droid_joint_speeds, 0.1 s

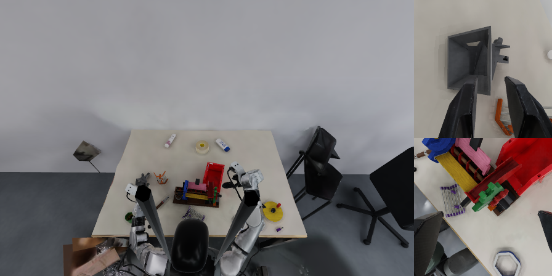R joints -123 -56 87 52 49 63 91, 348 -142 263, 17 60 -78, 68 -64 -35, 82. L joints -36 48 8 23 -95 16 43, 392 371 87, 76 37 -54, 65 -45 60, 25. Camera -49 -47 1061, 65 3 -76, 6 -100 1

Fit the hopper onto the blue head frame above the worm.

[0.00, 0.00, 0.00, 0.00, 0.00, 0.00, 0.00, 0.00, -0.61, -0.07, -0.30, 1.06, 0.29, -0.06, -0.42, 0.68]
